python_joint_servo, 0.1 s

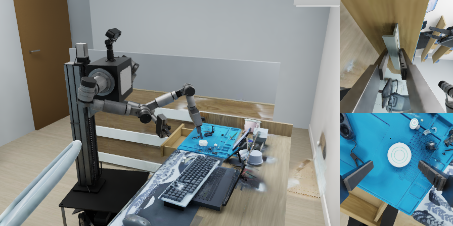R joints 162 -112 -88 -40 -9 97 0, 642 -75 70, 26 9 -96, 30 -95 0, 73. L joints -59 -90 101 -111 -77 39 0, 431 139 -53, 63 -75 -21, 14 -15 98, 16. Torso joints 525. Base. Camera 723 -1730 809, -15 93 -34, 99 16 0
right.servo_j([2.831, -1.963, -1.534, -0.699, -0.160, 1.697, -0.001])
right.gripper.move(0.073)
left.servo_j([-1.027, -1.567, 1.766, -1.941, -1.347, 0.678, -0.001])
left.gripper.move(0.016)
torso.move(0.525)
base.move(0.000, 0.000, 0.000)

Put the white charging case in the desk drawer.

right.servo_j([2.841, -1.960, -1.530, -0.680, -0.160, 1.689, -0.002])
right.gripper.move(0.074)
left.gripper.move(0.000)
